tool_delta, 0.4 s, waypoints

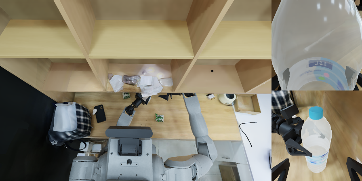R 187 999 460, -92 34 19, 21 1 98, 89. L 78 1085 480, 68 3 73, 73 0 -68, 83. Camera 1280, -1 91 42, 100 1 0

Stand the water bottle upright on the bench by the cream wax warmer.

R513509495504500496500 L509505511500502501466
